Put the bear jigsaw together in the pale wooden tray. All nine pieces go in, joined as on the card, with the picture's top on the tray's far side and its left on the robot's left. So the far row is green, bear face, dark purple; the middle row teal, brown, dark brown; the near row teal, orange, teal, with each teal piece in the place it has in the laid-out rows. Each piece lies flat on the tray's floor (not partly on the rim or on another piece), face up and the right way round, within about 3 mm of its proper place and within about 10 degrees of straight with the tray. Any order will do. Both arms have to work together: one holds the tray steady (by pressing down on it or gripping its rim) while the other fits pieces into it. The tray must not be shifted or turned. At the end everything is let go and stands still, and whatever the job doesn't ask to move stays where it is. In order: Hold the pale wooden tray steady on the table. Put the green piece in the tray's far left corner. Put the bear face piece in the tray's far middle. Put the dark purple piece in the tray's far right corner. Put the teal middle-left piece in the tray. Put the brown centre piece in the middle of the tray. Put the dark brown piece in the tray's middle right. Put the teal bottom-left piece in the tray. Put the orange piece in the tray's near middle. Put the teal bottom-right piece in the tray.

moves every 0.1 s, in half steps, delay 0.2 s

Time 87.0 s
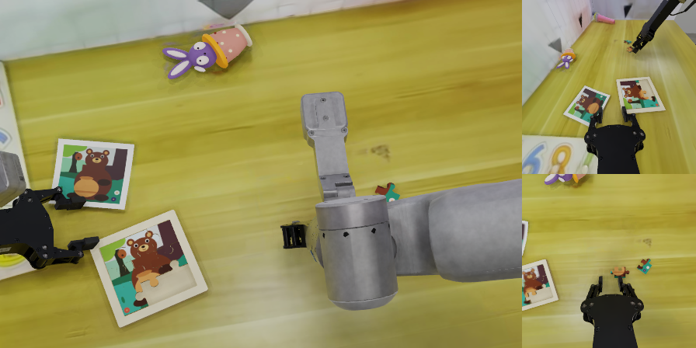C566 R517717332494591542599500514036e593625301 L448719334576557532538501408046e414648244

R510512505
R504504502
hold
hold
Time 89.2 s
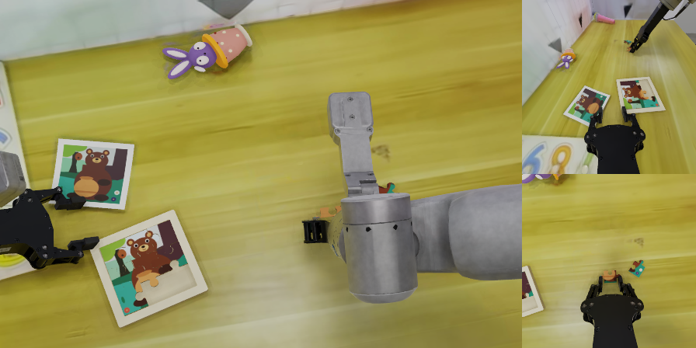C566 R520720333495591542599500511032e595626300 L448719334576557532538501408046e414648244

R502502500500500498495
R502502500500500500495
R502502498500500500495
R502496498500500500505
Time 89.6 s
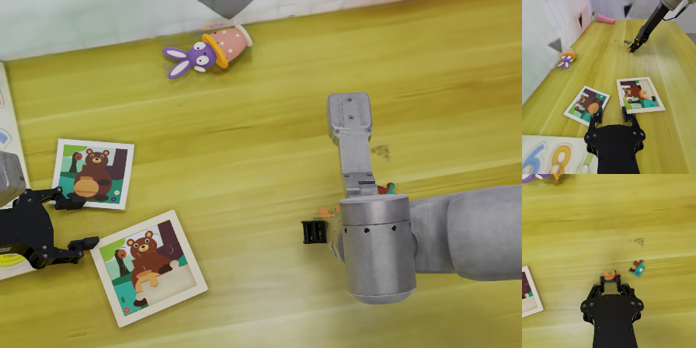C566 R520720333495590542599500511027e595626300 L448719334576557532538501408046e414648244

R502490498
R504482500
R502476500
R502482500
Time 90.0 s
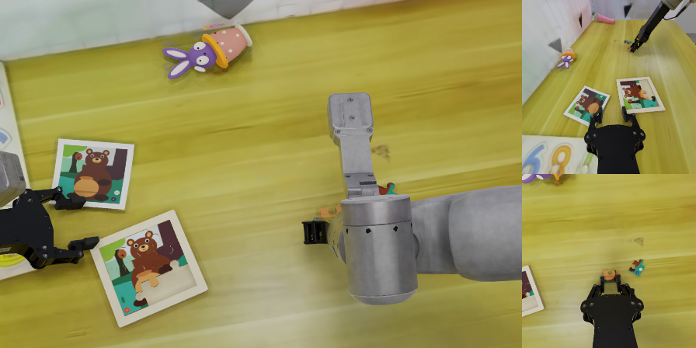C566 R520719333495591542599500511027e595625300 L448719334576557532538501408046e414648244

R500492500
hold
hold
hold
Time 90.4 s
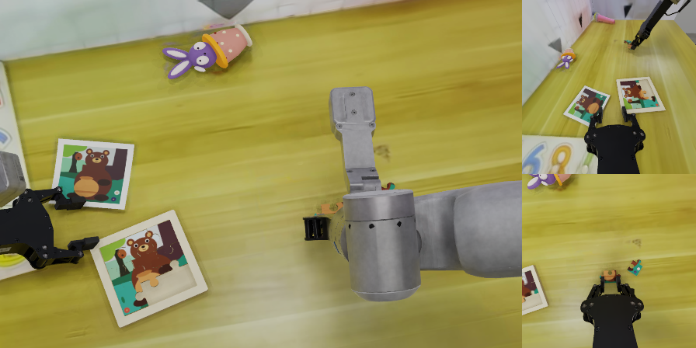C566 R520717333495590542599500511027e595624300 L448719334576557532538501408046e414648244

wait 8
R488494495500496500500
R477488491500492500500
R449488481500490500500
R430492472500490500500
R404496460500486500500
R391500453500486500500
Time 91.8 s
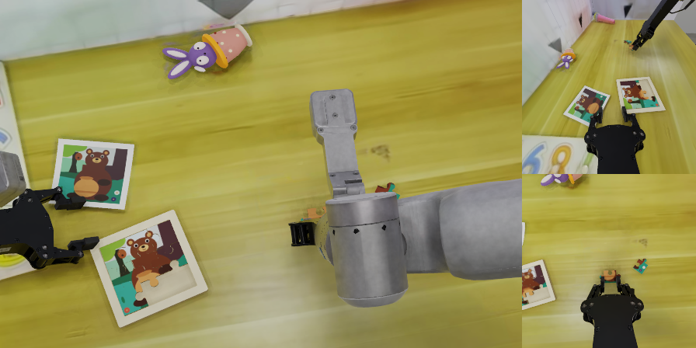C566 R512715330493591542599500517027e589625302 L448719334576557532538501408046e414648244

R383502449500484502500
R383504449500484502500
R385506449498486500500e398512494
R383508447498486500500e395514485
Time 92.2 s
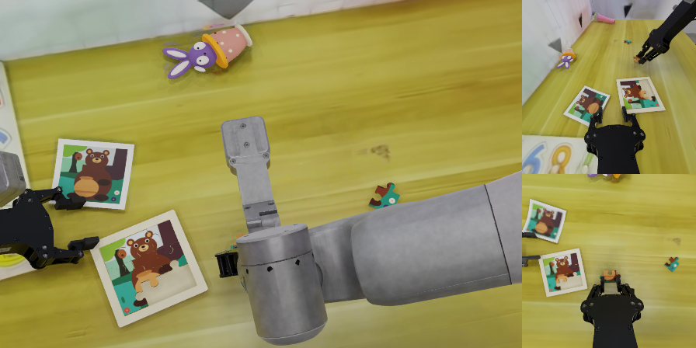C566 R490715321489590541596500527027e573628303 L448719334576557532538501408046e414648244

R406510458500486500500
R428514465500488500500
R457516481500490500500
R475518486500492502500
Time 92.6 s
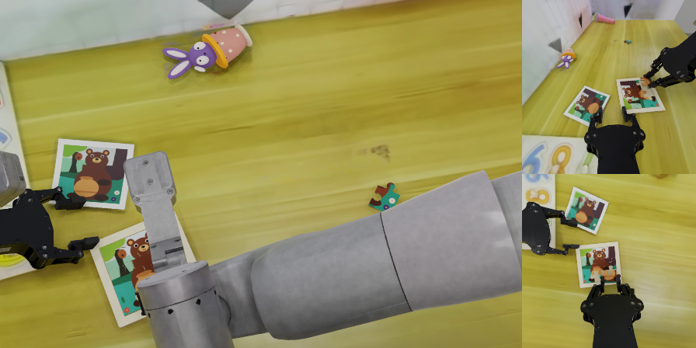C566 R471717312485591539593500536027e557630300 L448719334576557532538501408046e414648244

R492514496
R498508498e500512494
hold
hold
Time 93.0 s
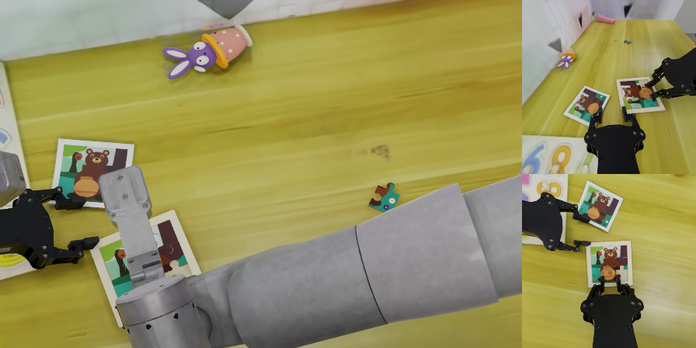C566 R468718311483591539592500539027e554632299 L448719334576557532538501408046e414648244

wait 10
R502500500
hold
hold
hold
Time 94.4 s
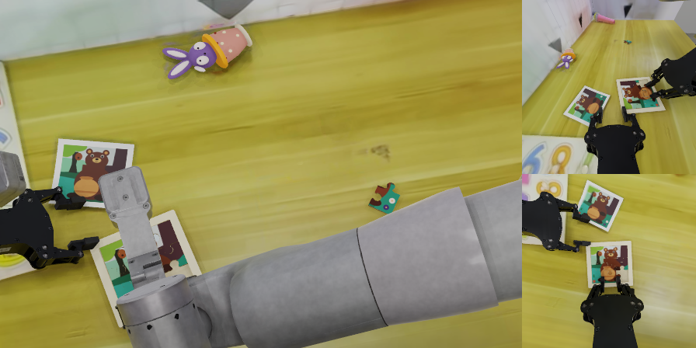C566 R469719312484591539592500538027e554633299 L448719334576557532538501408046e414648244

hold
hold
hold
hold
hold
hold
hold
hold
hold
hold
hold
R500500498
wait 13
R500500500500500498514
R500500500500500498509
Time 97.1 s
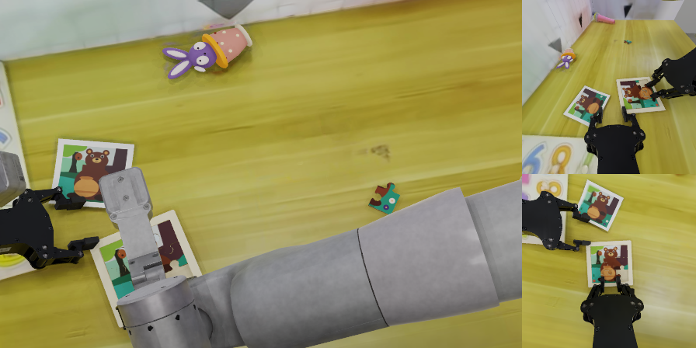C566 R469719311483591539592500538027e554633299 L448719334576557532538501408046e414648244

R500500500500500500505
hold
hold
hold
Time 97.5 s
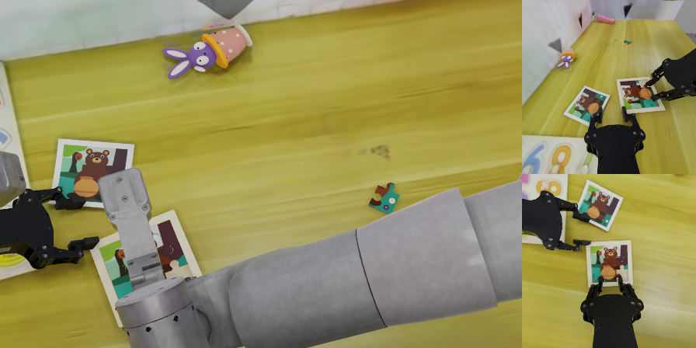C566 R469719311484591539592500538036e554633299 L448719334576557532538501408046e414648244

R500496500
R500492500
R512488507500508500500
R523484513500518500500
R549486525500526500500
R568488532500528500500
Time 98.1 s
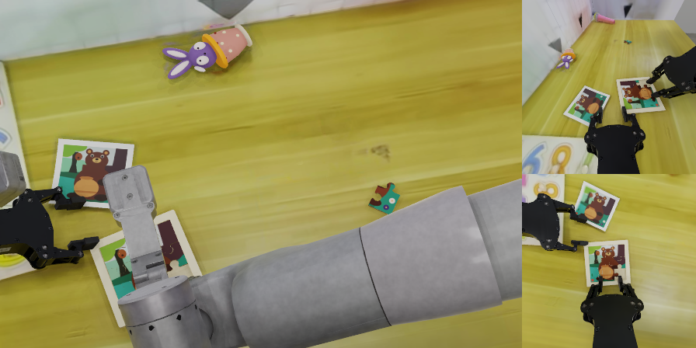C566 R472717312487591540595499533036e557632300 L448719334576557532538501408046e414648244

R595492544500534500500
R609492549500536500500
R619496553500538500500
R619496553500538500500
